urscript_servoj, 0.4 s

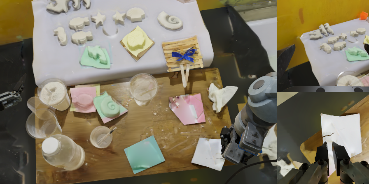R joints 71 56 -144 121 11 21 -29, 247 -245 69, -25 11 -96, 44 90 -1, 9. L joints 98 -63 -73 -134 -38 36 26, 424 342 274, 93 -23 -27, -25 -97 -2, 101. Camera 131 -4 910, 34 2 -94, 1 -100 -1
servoj([1.2407, 0.9848, -2.5207, 2.1094, 0.1997, 0.3670, -0.5143]) # right
rq_move(233) # right
servoj([1.7074, -1.0916, -1.2796, -2.3394, -0.6587, 0.6245, 0.4528]) # left
rq_move(0) # left

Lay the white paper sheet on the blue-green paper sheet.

servoj([1.4171, 0.9581, -2.5252, 2.1574, 0.2793, 0.4390, -0.6272]) # right
rq_move(255) # right
